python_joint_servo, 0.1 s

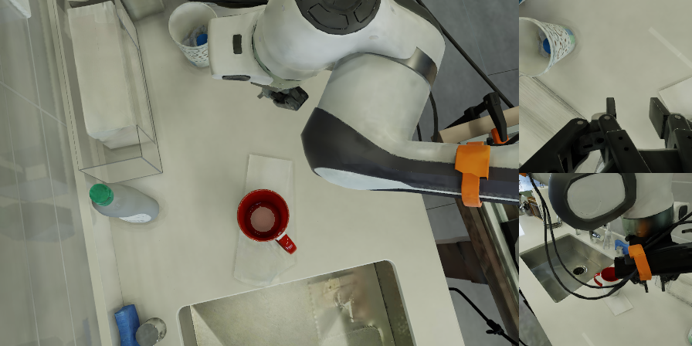R joints -16 7 -24 -115 -1 136 -72, 489 -412 213, 16 -21 -96, -53 80 -26, 34. Camera 554 -162 889, -5 -17 -99, -96 28 0
arm.servo_j([-0.279, 0.115, -0.415, -2.015, -0.015, 2.379, -1.253])
arm.gripper.move(0.034)

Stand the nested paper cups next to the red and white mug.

arm.servo_j([-0.345, 0.246, -0.411, -1.872, 0.091, 2.368, -1.440])
